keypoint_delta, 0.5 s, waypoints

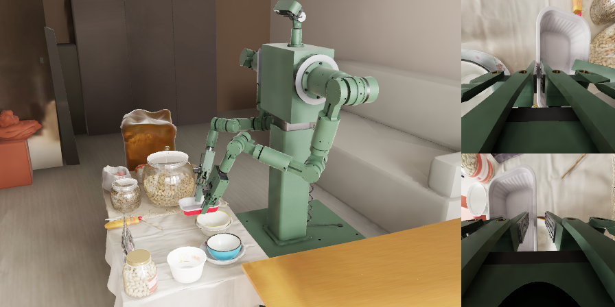R -146 819 1671, -23 88 -42, -25 36 90, 29. L -114 825 1570, -37 89 25, -27 -36 89, 5. Base. Camera 976, 0 34 94, 100 0 0

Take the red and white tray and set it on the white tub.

R511446554502497495500501503 L500501494502503495499499504 B500500500
